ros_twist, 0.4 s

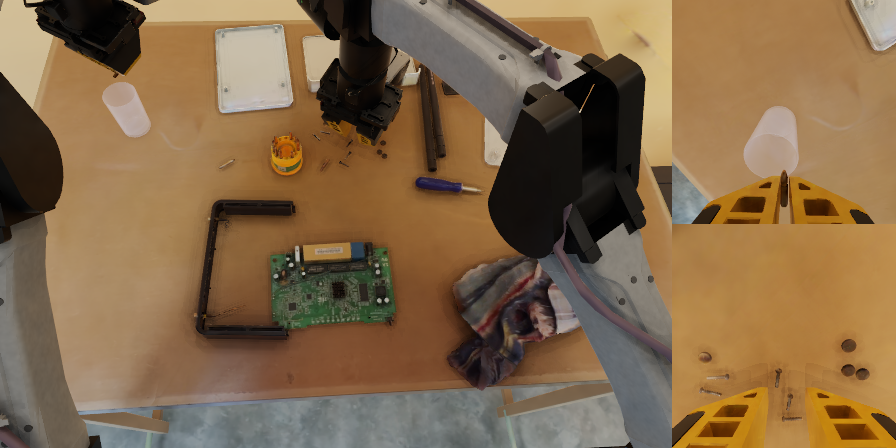R 448 -6 31, 6 0 -100, -50 -87 -4, 20. L 492 292 120, 10 0 -99, -49 -87 -5, 3. Camera 43 53 562, 44 -4 -90, -5 -100 2

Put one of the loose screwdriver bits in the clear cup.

right_twist: {linear: {x: -0.001, y: 0.000, z: 0.002}, angular: {x: 0.00, y: 0.00, z: 0.00}}
right_gripper: {position: 0.019}
left_twist: {linear: {x: -0.009, y: 0.001, z: -0.075}, angular: {x: -0.01, y: 0.12, z: -0.01}}
left_gripper: {position: 0.000}
